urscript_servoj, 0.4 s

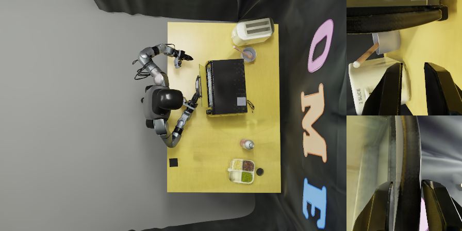R joints -35 -34 59 -16 -77 7 -15, 227 81 175, 39 90 19, -36 -4 93, 20. L joints 47 53 36 -7 36 -38 8, 181 314 115, 91 -19 -38, -37 8 -93, 14. Camera 32 -99 1988, 2 2 -100, 100 4 2
servoj([-0.6168, -0.5859, 1.0333, -0.2756, -1.3375, 0.1236, -0.2687]) # right
rq_move(194) # right
servoj([0.8282, 0.9227, 0.6339, -0.1213, 0.6241, -0.6622, 0.1452]) # left
rq_move(210) # left

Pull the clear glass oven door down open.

servoj([-0.4646, -0.5300, 1.1254, -0.0571, -1.6969, 0.3078, -0.6255]) # right
rq_move(196) # right
rq_move(208) # left
